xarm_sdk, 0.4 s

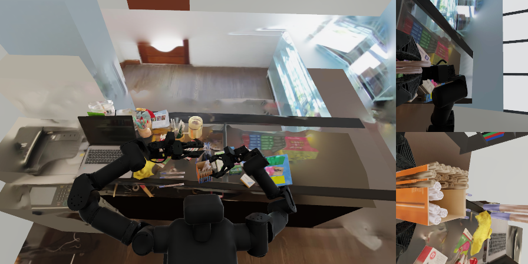R 386 -56 85, -18 83 -52, 98 20 -2, 72. L 403 -20 311, 18 -94 -28, -98 -19 -1, 21. Camera -115 34 1206, 57 -3 -82, -3 -100 2
right.set_servo_cartesian([386.2, -55.5, 84.9, -177.5, -58.5, 99.3])
right.set_gripper_position(649)
left.set_servo_cartesian([402.6, -20.5, 311.4, -177.6, -73.9, -81.5])
left.set_gripper_position(190)

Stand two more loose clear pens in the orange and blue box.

right.set_servo_cartesian([386.1, -55.5, 85.0, -177.5, -58.5, 99.3])
right.set_gripper_position(579)
left.set_servo_cartesian([398.7, -31.3, 289.9, -189.6, -81.8, -68.1])
left.set_gripper_position(139)
